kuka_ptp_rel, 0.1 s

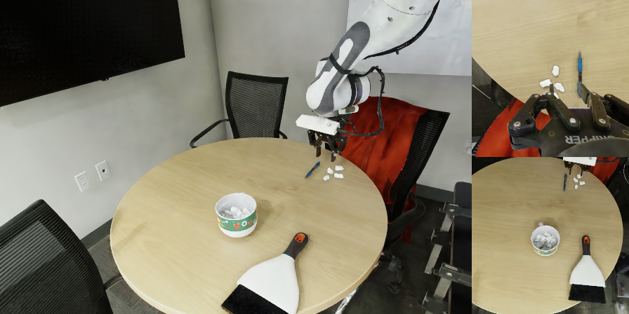R joints -10 44 -16 -106 16 148 64, 567 -281 84, -1 -3 -100, 98 -19 0, 54. Camera 311 581 587, 53 -69 -48, -82 -57 -10

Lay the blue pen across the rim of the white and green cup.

PTP_REL {A1 -0.50, A2 0.89, A3 0.25, A4 1.59, A5 0.01, A6 -0.81, A7 -0.92}
GRIP(53.9)
